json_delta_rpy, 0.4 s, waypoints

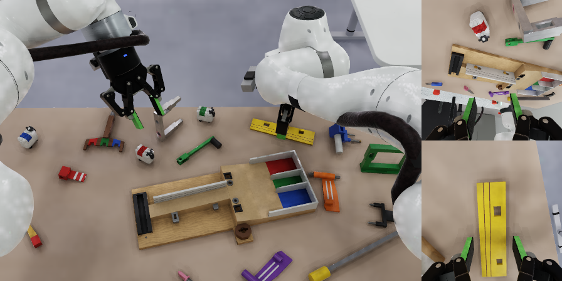R 671 -155 22, -1 -1 -100, 94 -33 0, 61. L 574 172 173, -41 -37 -84, 67 -74 0, 53. Camera -13 47 836, 62 -1 -79, -2 -100 0

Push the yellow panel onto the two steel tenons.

{"right": {"position": {"x": 0.6, "y": 1.1, "z": -11.3}, "rotation": {"roll": 0.3, "pitch": 0.0, "yaw": 0.2}, "grip": 0.65}, "left": {"rotation": {"roll": 0.1, "pitch": 0.0, "yaw": 0.1}}}
